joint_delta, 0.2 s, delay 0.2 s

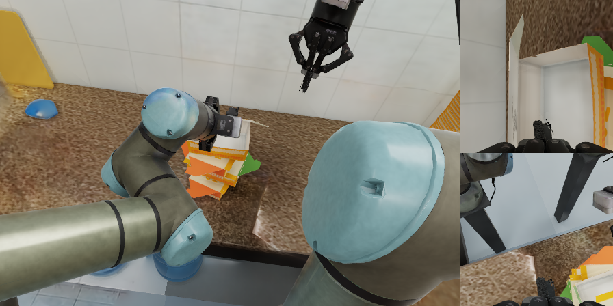R joints 78 -81 59 -46 -83 15, 445 -230 452, -34 21 -92, 47 88 3, 0. L joints 31 -91 120 -160 -66 -125, 499 -59 279, 65 -30 -70, -69 14 -71, 0. Camera -25 -14 772, 66 -11 -75, -7 -99 9

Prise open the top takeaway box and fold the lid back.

R500500500500500500501 L467510510530564453499
